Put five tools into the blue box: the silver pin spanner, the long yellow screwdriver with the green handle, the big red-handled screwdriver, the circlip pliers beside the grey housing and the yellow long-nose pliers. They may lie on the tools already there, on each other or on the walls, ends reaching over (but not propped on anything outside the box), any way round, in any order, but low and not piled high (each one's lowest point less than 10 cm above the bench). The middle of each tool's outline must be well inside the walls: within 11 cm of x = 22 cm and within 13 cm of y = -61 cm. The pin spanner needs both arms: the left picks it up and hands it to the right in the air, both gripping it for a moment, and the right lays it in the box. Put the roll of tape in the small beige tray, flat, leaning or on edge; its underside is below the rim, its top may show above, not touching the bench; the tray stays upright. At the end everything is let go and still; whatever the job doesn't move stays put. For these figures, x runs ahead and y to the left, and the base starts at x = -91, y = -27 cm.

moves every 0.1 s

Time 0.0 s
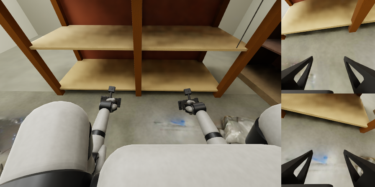C546 R585658379513568572598478503090e575602263 L445655382488566574598519499089e455602265

R500476500499499501500 L500476499499501499500 B500500498
R498452499 L501451500498501499500
R499435504500499501500 L499436503499501500500
R500438502499498502500 L498436504500502499500
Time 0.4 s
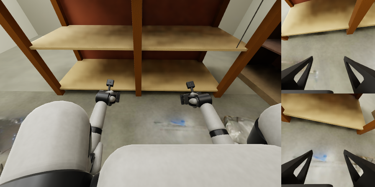C546 R585641379511570570598480505090e579601263 L445638381490569572599517498089e452601265

R500441500498498502500 L498438501499502499500
R500439500498498501500 L498440500498502499500
R498437502 L500437502
R499436503499498501500 L500436502499502499500
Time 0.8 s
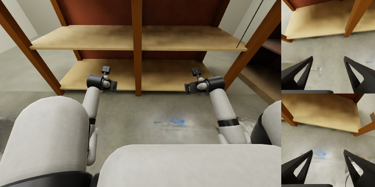C546 R585617379508573568598482507090e584596269 L445615381493572569599515495089e447596270

R498438502 L501437501
R498437502499498501500 L499436502499502500500
R497437501499498502500 L501436501499502499500
R498436501499498502500 L500435501499502499500
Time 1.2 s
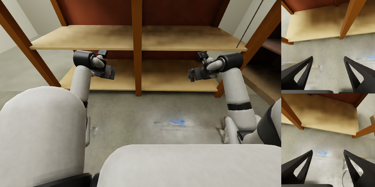C546 R582594379503575566599487511090e589586278 L448591381499574568599511490089e442585279

R504436500499497500500e527445513 L494435501499501501500
R507456499499500498500 L493459500
R506456500500499499500 L494458500499501501500
R500474497497501500500 L497471499498499501500
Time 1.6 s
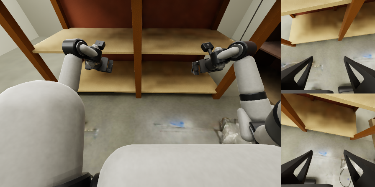C546 R584584380501575566598488513090e595578281 L446583381501574567599510488089e436578282

R501462499498498500500 L496459500499502501500
R501469499498499499500 L499467499498499501500
R501480498498502498500 L498479499499498501500
R500470499499499499500 L499468499499500500500
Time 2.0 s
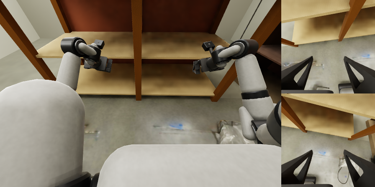C546 R586586382501576565598488513090e597578283 L447584382501575566599509487089e436578284

R495476496497500501500 L501473498498499500500
R500458499499497501500 L498456501500502501500
R500468498497501500500 L498466499498499501500
R503457500499498499500 L496456500499502501500
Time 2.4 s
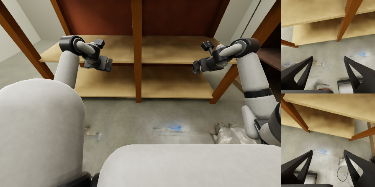C546 R583584381497577564598490517090e596576283 L445582382504576565599508485089e433575284

R500470499499500500500 L497468500499500501500
R501481498498503498500 L498481499498497502500
R499470499498499500500 L499468500499500501500
R497474496496501500500 L502473497497499500500
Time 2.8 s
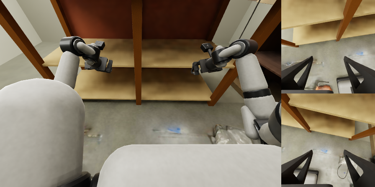C546 R583588382496578563598491516090e597578285 L447586384505577563598507484089e433578286

R502456500499498499500 L497457500499502500500
R501468499499500499500 L498467499499500501500
R501481498498503498500 L497478499499497502500
R500471498498499500500 L499469499499500501500
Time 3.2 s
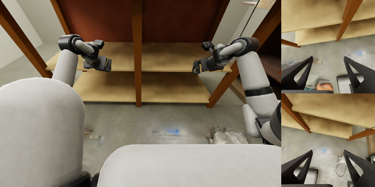C545 R581583386497579562598491516090e594572289 L443582387505578562598507483089e429571290

R496474496497500500500 L501474497497499500500
R501456500500498500500 L498455501499502501500
R500467499498501499500 L498466499498498501500
R502458500499498500500 L497455500500502501500
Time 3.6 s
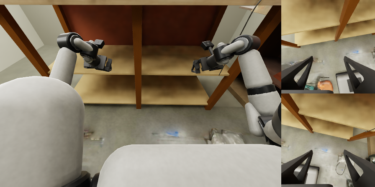C546 R584583382494579561598493519090e599572285 L448582383508579561598505480089e432571287

R502469499498500500500 L498468499499500501500
R500482498498503499500 L499481499498497502500
R499470498498499500500 L499468500498500501500
R497476496496500500500 L502474497497499500500
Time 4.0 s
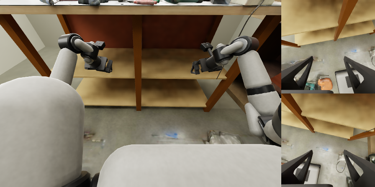C546 R580587385492581559598495521090e597574289 L444586384508581559598504481089e429573288

R502456500499498499500 L496456500499501500500
R501468498498502499500 L497466499498498501500
R502458500499498499500 L496455500500501501500
R501471498498499499500 L498467499499500501500
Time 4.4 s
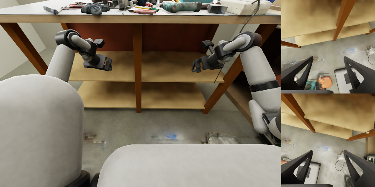C546 R584584382492581558598495521090e601570286 L448583383511581558597503478089e430570288

R500481498498503499500 L498481499498497502500
R500468499499500500500 L498469500499500501500
R497475497497501500500 L502474497497499501500
R501456500499498500500 L498458499498502501500
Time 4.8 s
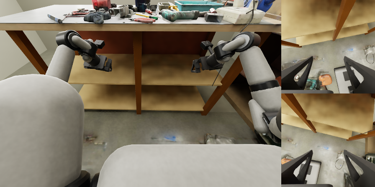C546 R580585380490582556597497522090e599569285 L446585380511582556597502478089e428569285

R501468498498501499500 L499467499498498501500
R502458499499498499500 L496454501500501501500
R499470498498501499500 L498468498498498501500
R500459499498498500500 L498458499498501501500
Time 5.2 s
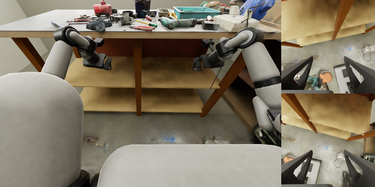C545 R583582381489583555597497523090e601565286 L448581381513583554597501475089e427565287

R499469498497502499500 L499468500
R501480498499503499500 L498478500500497502500
R501468498499500500500 L499467500500500501500e500467501
R497475496497500500500 L502474497498499500500
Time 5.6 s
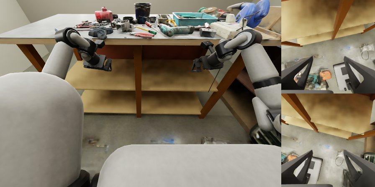C546 R579581378487584553597499524090e599563284 L444581377513584552597500476089e425562283

R501455500499498499500 L498455500499501501500
R500468499498501498500 L498466499499498501500
R502457497497499499500 L497454497498501502500
R502446495496497499500 L496445494496504502500
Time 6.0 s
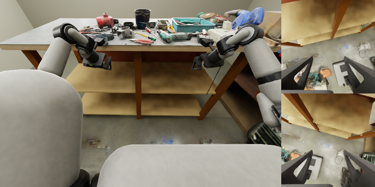C546 R584582381485586550596501527090e606559288 L451581380515586549596499473089e428559287

R506433493496493498500 L492433492495508503500
R509427492496490497500 L489425492496511503500
R512433488495486496500 L485431489496513505500
R516438486495484495500e501396473 L482437488496515505500
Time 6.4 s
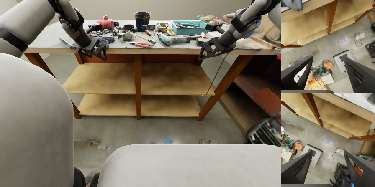C546 R582563375478590537589503545090e609529283 L447562374521591536589497454089e421527283

R519441485496484495500 L482440488497516505500e512416472
R519439487498485495500 L484440488498517505500
R512448486497483495500 L487444488498517505500
R510457485496482494500 L489452488498517506500
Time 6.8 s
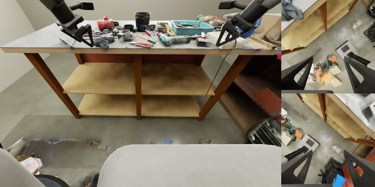C546 R589543368477594526575501566090e604504274 L441542368523594524575499434089e426503274

R511462485496483494500 L490461486497518506500
R511463485496483494500 L490463486496518506500
R510463484496483494500 L489463485496518507500
R510464484496483494500e483475488 L490462486497518507500
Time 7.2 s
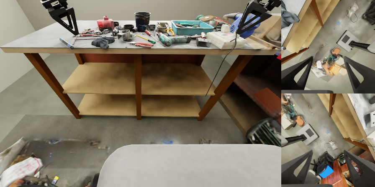C546 R593530362479597515558500581090e602497269 L437531363521597514558499419089e428497270

R510466485496483494500e465463486 L492463486497518507500e536463486
R507460486498482494500 L493459486498518506500
R502451488501481493500 L499449488502519507500
R499447488502480492500 L501444488503521509500
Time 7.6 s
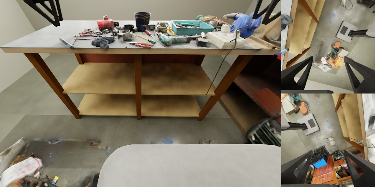C546 R599520355485599503535503594090e583483265 L431521355515599503535497406089e447483266

R501445488502478490500e470457494 L499442487502523510500e529457493
R504444487500479491500e483455492 L497442487500522509500e516454492
R504447487499481493500e491455492 L497449488498520508500e509455493
R506455487497481493500e499456493 L496456487498519508500e501456493
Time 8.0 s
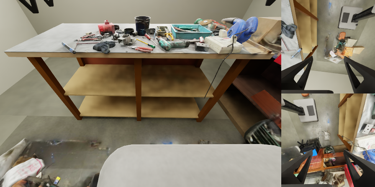C546 R601514345499600504506496600090e573482259 L428514346502600505506505400089e455483260

R503472493496489497500e505460498 L497471492496511503500e495460498
R502487497496498501500e505472502 L497485496495503501500e495471501
R502496498496501501500e505482503 L496493497496500500500e496481502
R503500499497501501500 L499498498
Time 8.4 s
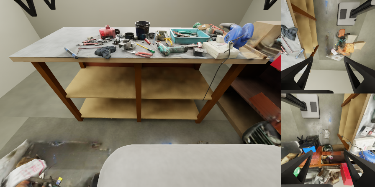C545 R604512346501600501499499600090e577478261 L430512347500600502500502400089e457478261

hold
hold
hold
hold
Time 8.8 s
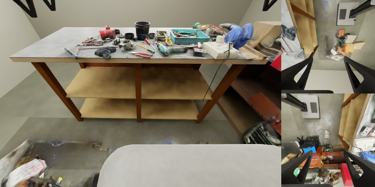C545 R604513346500600501500499600090e577478261 L430513346500600502500502400089e457478261

hold
hold
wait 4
B505500500
B510500500
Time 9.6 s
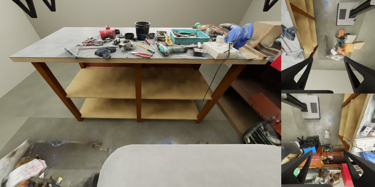C545 R604513347500600500500500600090e577478262 L430513347500600501500501400089e457478261

B515499500
B518499501
B519499501
B519498501
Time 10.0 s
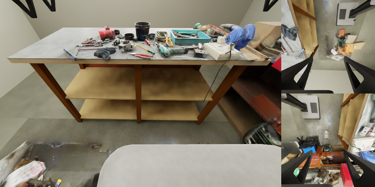C546 R606515350500600500500500600090e578480265 L431515350500600501500501400089e458480265

B519498500
B519498500
B519498500
B519498501
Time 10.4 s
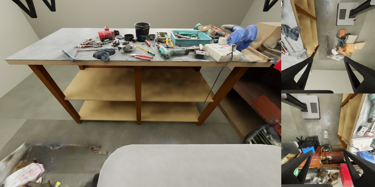C546 R604517349500600500500500600090e576482264 L429517350500600501499501400089e456482264

B519498501
B519498500
B519498500
B519498501
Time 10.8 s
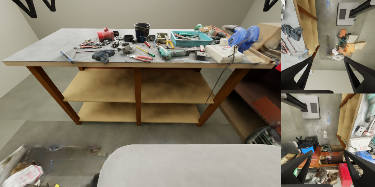C546 R603517350500600500500500600090e575483265 L428517350500600501500501400089e455483265

B519499501
B518499500
B518498500
B518498500
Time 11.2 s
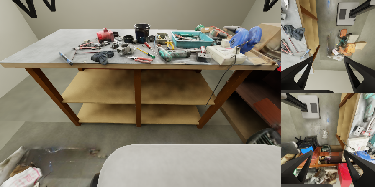C545 R602515350500600500499500600090e576480265 L428515349500600501500501400089e455480264

B519498501
B519498501
B519498500
B519498500
